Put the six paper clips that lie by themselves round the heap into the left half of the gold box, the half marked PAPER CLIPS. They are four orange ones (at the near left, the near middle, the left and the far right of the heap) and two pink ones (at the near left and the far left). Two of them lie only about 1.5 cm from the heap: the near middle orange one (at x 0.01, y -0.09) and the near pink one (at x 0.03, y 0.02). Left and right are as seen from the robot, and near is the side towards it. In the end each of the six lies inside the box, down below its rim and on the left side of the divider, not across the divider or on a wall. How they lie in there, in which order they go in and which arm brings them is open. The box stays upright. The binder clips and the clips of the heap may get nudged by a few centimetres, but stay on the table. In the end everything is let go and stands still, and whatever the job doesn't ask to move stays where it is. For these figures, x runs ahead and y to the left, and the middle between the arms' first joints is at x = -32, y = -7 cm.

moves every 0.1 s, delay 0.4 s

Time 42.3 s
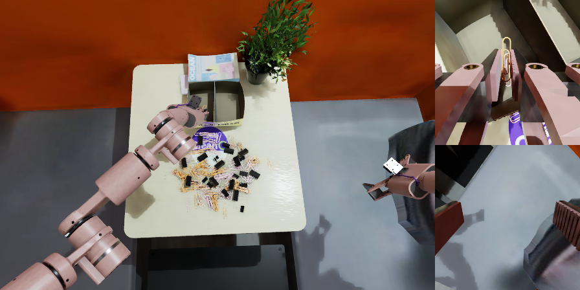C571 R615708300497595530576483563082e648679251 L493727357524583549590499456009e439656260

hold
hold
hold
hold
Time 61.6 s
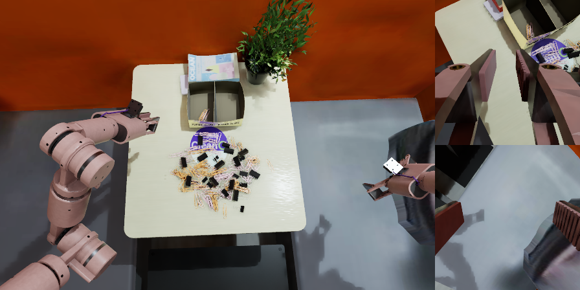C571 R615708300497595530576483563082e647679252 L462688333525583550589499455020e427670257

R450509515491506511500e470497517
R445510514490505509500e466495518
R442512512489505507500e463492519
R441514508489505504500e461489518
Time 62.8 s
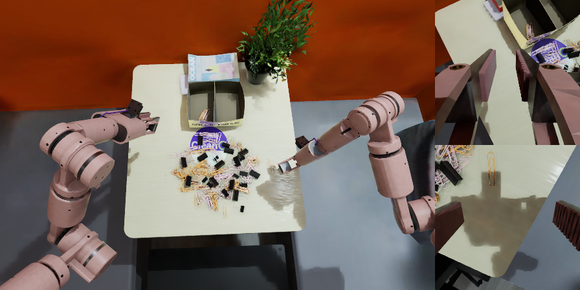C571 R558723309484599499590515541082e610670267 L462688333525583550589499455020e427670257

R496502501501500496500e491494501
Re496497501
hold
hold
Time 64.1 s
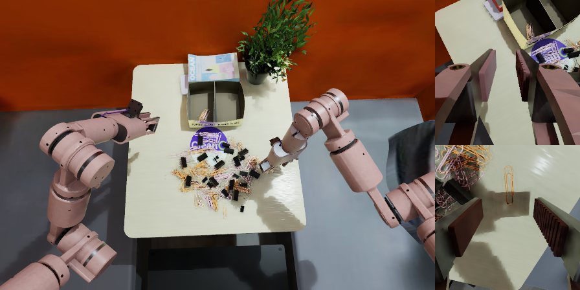C571 R549729311500600500592500540044e596661270 L462688333525583550589499455021e427670257

R498505504500498500500
R499505502
R499505502499498500500
R500503502
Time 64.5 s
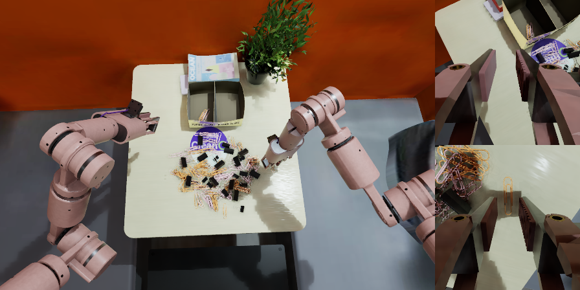C571 R548731314500600500591500542022e594659271 L462688333525583550589499455021e427670257

R500503500
R500504500
R500504500
R500504500
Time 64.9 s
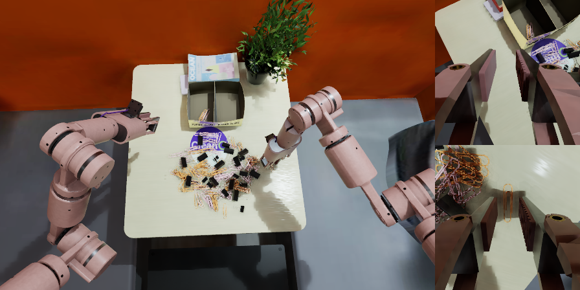C571 R548733315500600499590500544022e593658271 L462688333525583550589499455021e427670257

R500504500
R500503500
R500503500
R500503500
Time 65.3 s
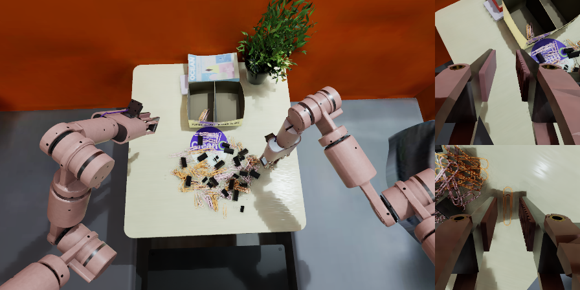C571 R548733316500600500590500544022e592658271 L462688333525583550589499455021e427670257

R499502499
R499502500
R500502500
R500502500
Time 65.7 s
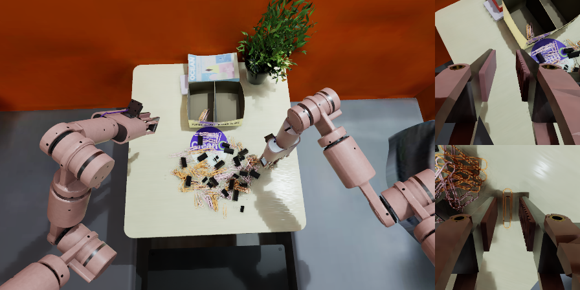C571 R548735316500600500590500544022e592658270 L462688333525583550589499455021e427670257

R500502500
hold
R500502500
R500502500
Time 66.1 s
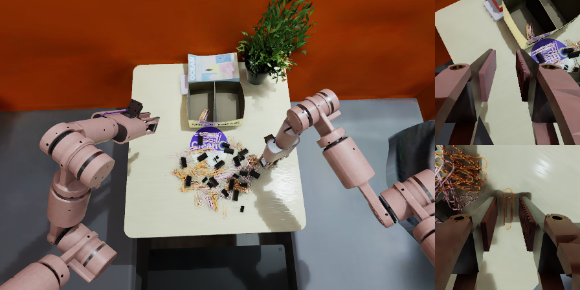C571 R548736316500600500590500544022e592659270 L462688333525583550589499455021e427670257

R500500500
hold
hold
hold
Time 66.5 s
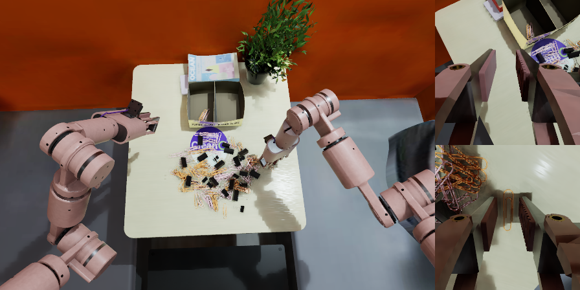C571 R547736316500600500590500544022e592659270 L462688333525583550589499455021e427670257

R500501500500500500493
R500501500500500500493
R500500500500500500495
hold
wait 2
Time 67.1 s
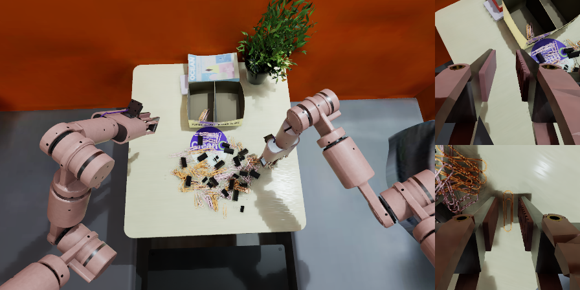C571 R547736316500600500590500544019e592659270 L462688333525583550589499455021e427670257

R500500500500500500492
R500500500500500500492
hold
hold
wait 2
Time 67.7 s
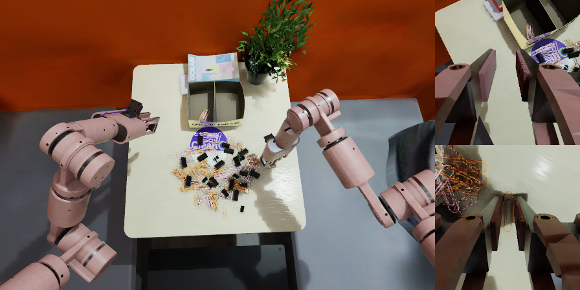C571 R547736316500600500590500544011e592659270 L462688333525583550589499455021e427670257

R500499499505500502500
R500498499511500505500
R502500499512499505500
R503501499512499505500
R502500499512500506500
R502500498512500505500
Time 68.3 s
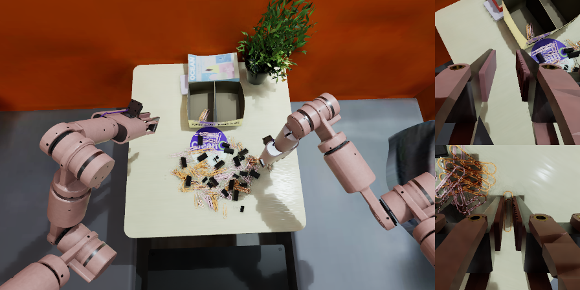C571 R546736316496600506590501544009e595663269 L462688333525583550589499455021e427670257

R503500498512500505500
R502501498512500505500
R502497498506500502500
R502492498
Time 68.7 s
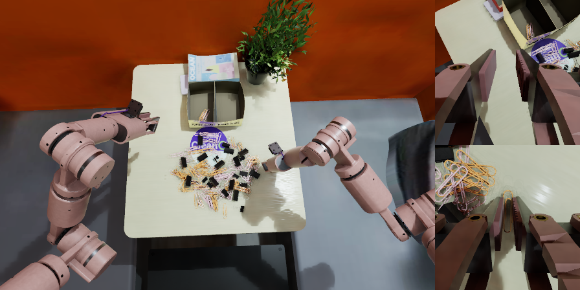C571 R546735316487596525590501545009e609675263 L462688333525583550589499455021e427670257

R499483502
R497476504
R493472507
R490472510
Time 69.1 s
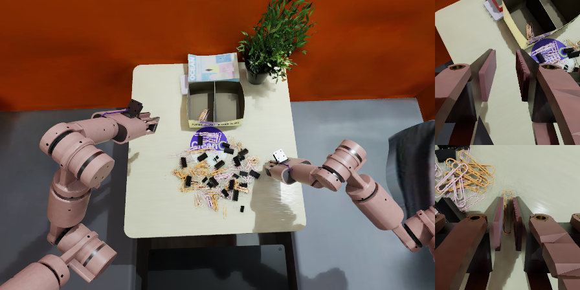C571 R547734315482592536590500545009e616680259 L462688333525583550589499455021e427670257

R493483506
R498495502
hold
hold
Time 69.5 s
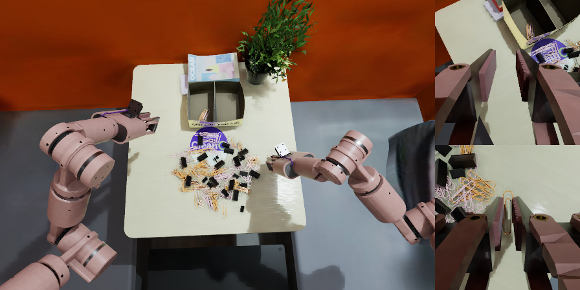C571 R546725317483592536590499544009e614676263 L462688333525583550589499455021e427670257

R494497505501500502500e497501499
R480489521504499505500e488501499
R465480539508498509500e475501498
R456474551510498511500e464501496
R454472557511499511500e455498495
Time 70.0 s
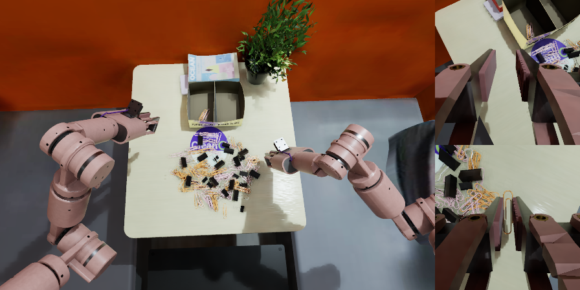C571 R544721319482591537590500544009e611674264 L462688333525583550589499455021e427670257

R454476555511498510500e451495492
R457485547510497507500e449492489
R458496534509497504500e450489486
R458506519507495501500e454488484
